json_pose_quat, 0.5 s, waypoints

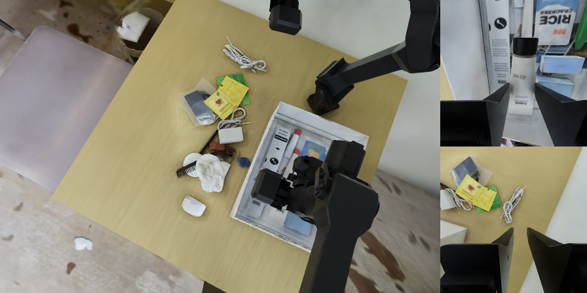R 214 -395 207, 23 7 -97, 32 -95 1, 19. L 23 -18 134, 19 2 -98, -98 -3 -19, 29. Camera 140 68 774, 9 -21 -97, -91 -41 0
{"right": {"position": [0.214, -0.395, 0.207], "rotation": [0.017, -0.979, -0.164, -0.119], "gripper": 0.019}, "left": {"position": [0.023, -0.018, 0.134], "rotation": [0.075, -0.714, 0.693, -0.063], "gripper": 0.029}}

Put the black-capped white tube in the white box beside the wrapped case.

{"left": {"position": [0.025, -0.016, 0.075], "rotation": [0.070, -0.714, 0.693, -0.067], "gripper": 0.019}}
